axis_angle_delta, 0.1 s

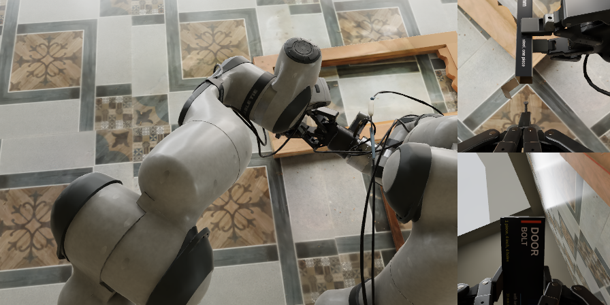R 545 -118 200, 53 85 0, -32 20 -93, 49. L 458 -57 249, 0 -1 -100, -55 -83 1, 2. Camera -2 57 1192, 39 1 -92, 6 -100 1

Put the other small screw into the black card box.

right position: 0.0 0.0 0.0
left position: 0.4 0.1 -0.1; rotation: 0.87 -0.30 0.40 0.9; gripper: 0.0
